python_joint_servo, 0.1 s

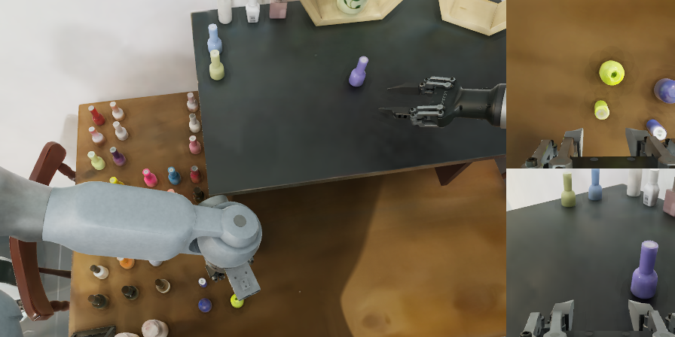R joints -90 -29 25 90 95 12 -52, 518 -336 356, 49 73 -47, 83 -56 0, 49. L joints -29 -70 85 -117 -6 25 66, 285 3 113, 0 0 -100, -31 95 0, 39. Camera 114 -19 995, 42 -6 -91, -14 -99 0
right.servo_j([-1.569, -0.512, 0.442, 1.563, 1.655, 0.205, -0.909])
right.gripper.move(0.049)
left.servo_j([-0.508, -1.215, 1.476, -2.043, -0.105, 0.438, 1.158])
left.gripper.move(0.039)

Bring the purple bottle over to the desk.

right.servo_j([-1.646, -0.524, 0.499, 1.496, 1.683, 0.201, -0.927])
right.gripper.move(0.050)
left.servo_j([-0.510, -1.216, 1.478, -2.043, -0.107, 0.438, 1.156])
left.gripper.move(0.040)
